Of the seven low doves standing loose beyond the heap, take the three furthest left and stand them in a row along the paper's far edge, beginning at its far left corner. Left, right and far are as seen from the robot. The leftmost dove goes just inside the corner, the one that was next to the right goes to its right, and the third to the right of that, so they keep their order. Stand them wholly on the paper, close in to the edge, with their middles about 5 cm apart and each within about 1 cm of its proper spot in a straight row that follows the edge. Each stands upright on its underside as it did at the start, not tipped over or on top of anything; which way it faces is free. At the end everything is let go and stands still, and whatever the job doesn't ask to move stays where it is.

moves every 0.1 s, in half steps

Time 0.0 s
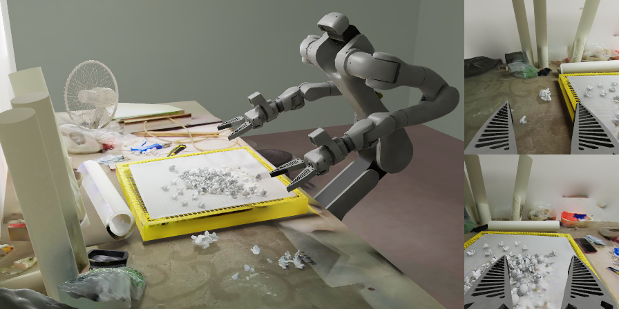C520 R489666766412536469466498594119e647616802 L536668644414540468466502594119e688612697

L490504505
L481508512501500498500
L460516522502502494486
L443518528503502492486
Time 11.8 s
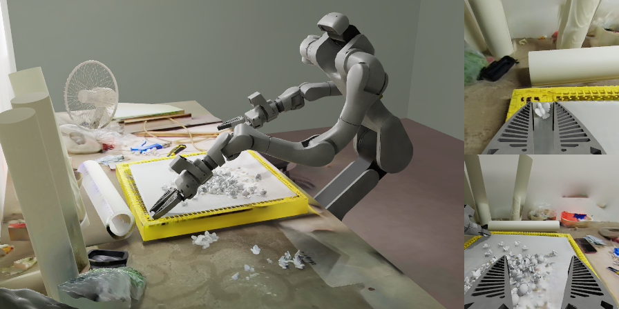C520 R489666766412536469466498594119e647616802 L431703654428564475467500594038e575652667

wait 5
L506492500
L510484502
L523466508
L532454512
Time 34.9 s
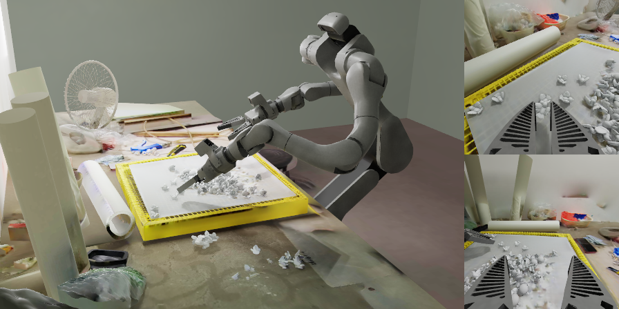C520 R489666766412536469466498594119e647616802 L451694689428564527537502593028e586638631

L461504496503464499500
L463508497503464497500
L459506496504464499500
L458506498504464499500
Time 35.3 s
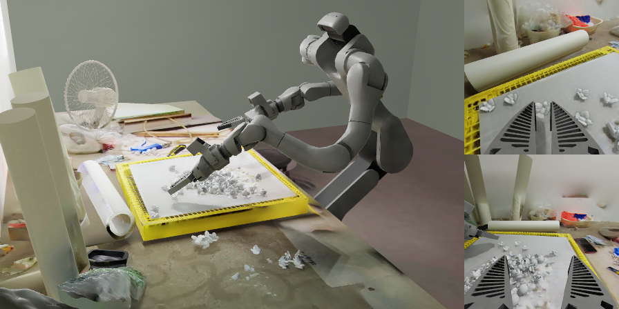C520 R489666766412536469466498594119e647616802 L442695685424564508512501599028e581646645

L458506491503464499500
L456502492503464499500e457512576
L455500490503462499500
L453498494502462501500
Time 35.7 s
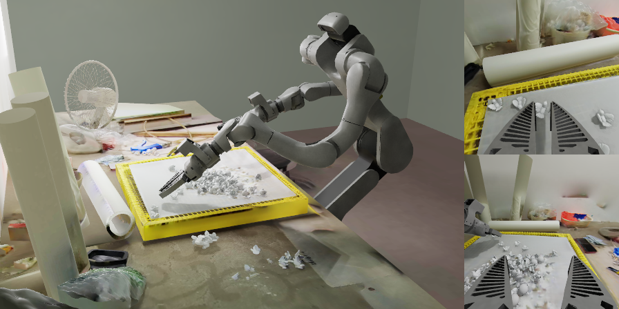C520 R489666766412536469466498594119e647616802 L435696682425565491489501599028e574649658

L456502492502462501500
L462510494502474501500
L469514497502486501500
L476514491500490500500
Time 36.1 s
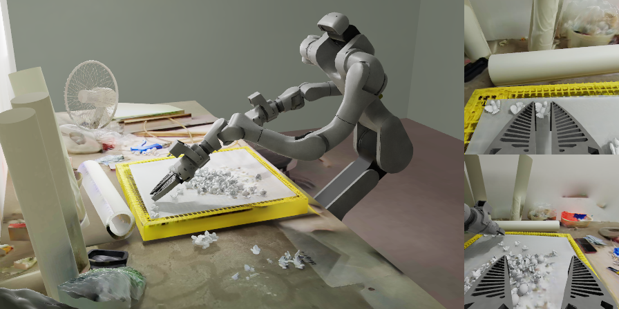C520 R489666766412536469466498594119e647616802 L427699680428565477470500595028e566647669

L484508492499492502500
L489508494
L493512495
L493512495
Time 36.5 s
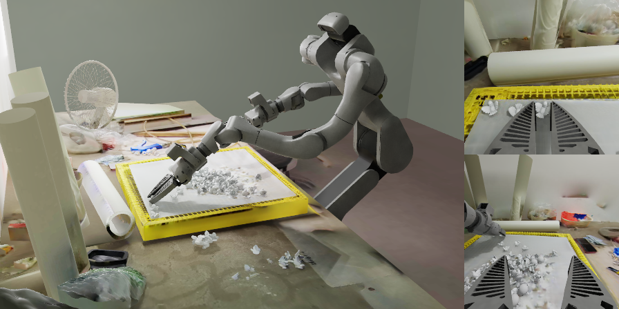C520 R489666766412536469466498594119e647616802 L425701679428565475467500594028e565646670

L493508495
L495508496
L495508496
L495508496
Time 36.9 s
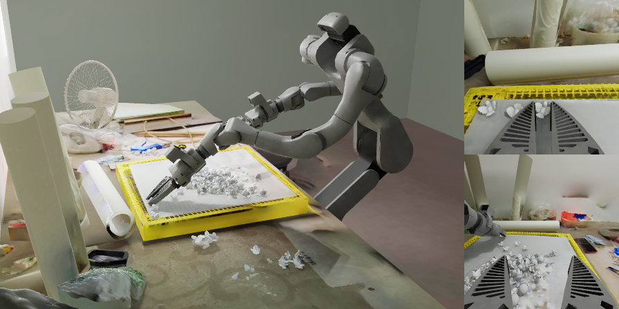C520 R489666766412536469466498594119e647616802 L424703679428565475467500594028e564645670

L495506496
L497502497500500500514
L499500497500500500511
L501500498498500499506
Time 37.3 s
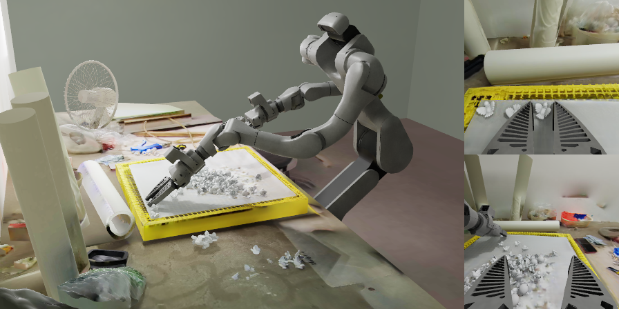C520 R489666766412536469466498594119e647616802 L424703679428565475467500595038e564645670

hold
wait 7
L508492503
L515486505
L533468514
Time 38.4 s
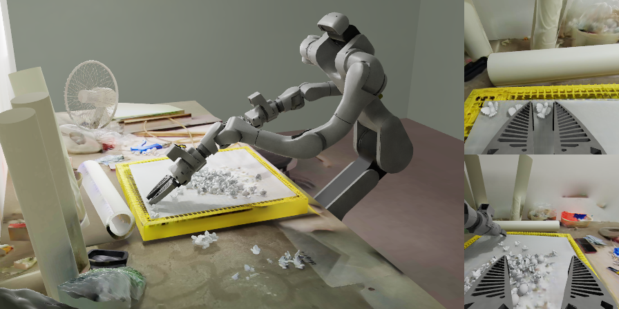C520 R489666766412536469466498594119e647616802 L426701679428564474467502594038e565646670

L549456518
L558450523
L561448525
L553454524e536526541
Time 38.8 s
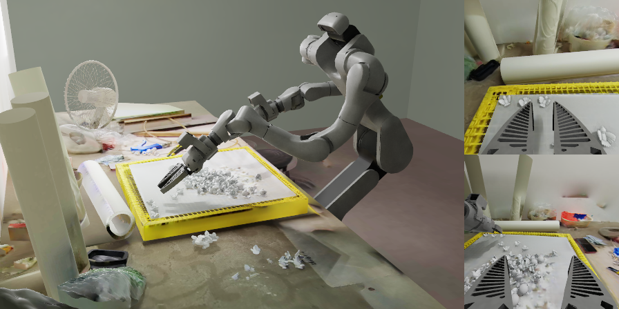C520 R489666766412536469466498594119e647616802 L435691682428564474467502594038e571651673

L544462520e531520543
L525482520
L510496508
L503502497
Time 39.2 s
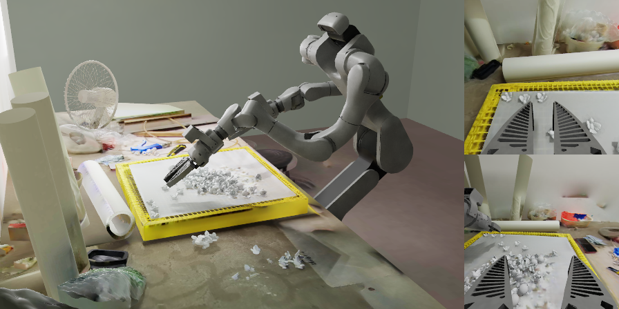C520 R489666766412536469466498594119e647616802 L440686685428565475468501595038e574653679

L503500497
hold
hold
hold
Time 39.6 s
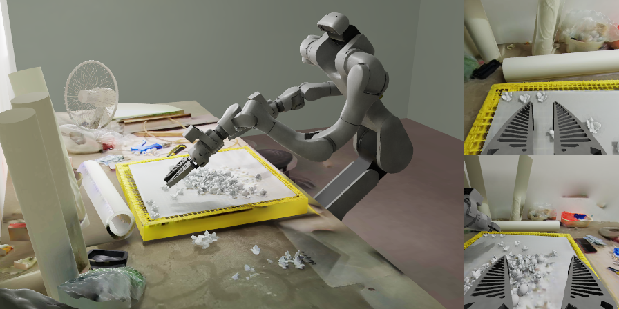C520 R489666766412536469466498594119e647616802 L440686685428565475468501595038e575653679

hold
hold
hold
hold
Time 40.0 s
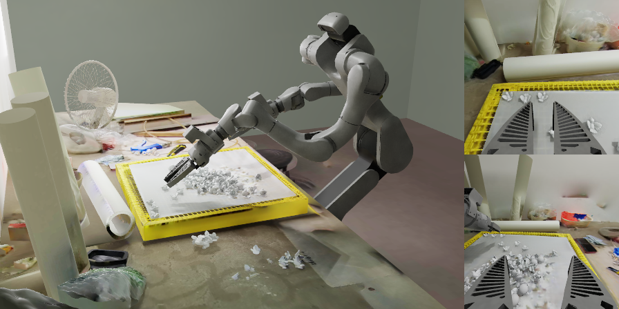C520 R489666766412536469466498594119e647616802 L441686685428565475467501595038e575653679

hold
hold
hold
hold
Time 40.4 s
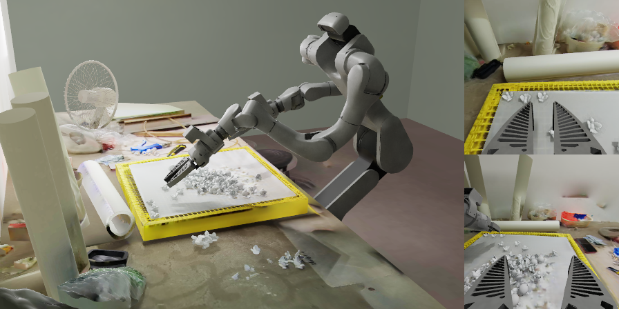C520 R489666766412536469466498594119e647616802 L441686685428565475467501595038e575653679

done
